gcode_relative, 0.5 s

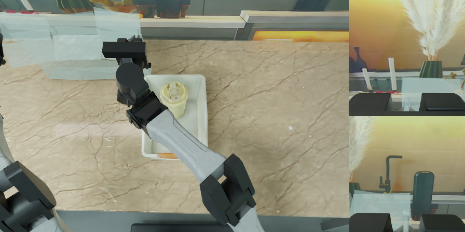R 564 134 325, 98 -1 19, -1 -100 0, 7. L 557 501 341, 100 -3 7, -3 -100 -3, 7. Camera 23 17 898, 47 2 -88, 1 -100 -2

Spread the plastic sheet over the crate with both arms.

T1 G91 G1 X15.6 Y-134.3 Z35.8 A-0.5 B0.5 C0.0 S0.0
T2 G91 G1 X14.5 Y-135.0 Z36.6 A-0.6 B0.4 C0.0 S0.0
